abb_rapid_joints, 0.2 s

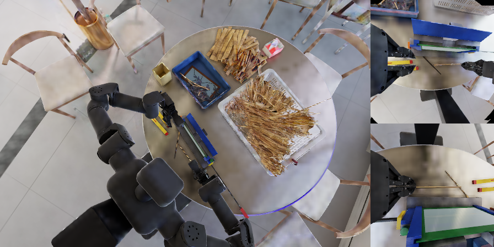R joints -45 -52 86 -135 -35 68 11, 231 -84 47, 1 30 -95, 100 -4 0, 5. L joints -13 68 -32 -137 -9 49 -81, 280 233 171, -14 -27 -95, -99 7 12, 24. Camera 182 -24 1450, 13 16 -98, 78 -62 0
T_ROB_R: MoveAbsJ [-45.4,-52.1,85.6,-134.8,-35.0,68.1,10.5], vmax, fine, tool0;
T_ROB_R: g_MoveTo 4.5;
T_ROB_L: MoveAbsJ [-12.8,68.1,-31.8,-136.8,-9.4,49.5,-80.7], vmax, fine, tool0;
T_ROB_L: g_MoveTo 23.5;

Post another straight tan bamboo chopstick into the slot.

T_ROB_R: g_MoveTo 0.0;
T_ROB_L: MoveAbsJ [-2.7,69.1,-27.8,-132.8,-15.2,45.9,-75.0], vmax, fine, tool0;
T_ROB_L: g_MoveTo 24.4;
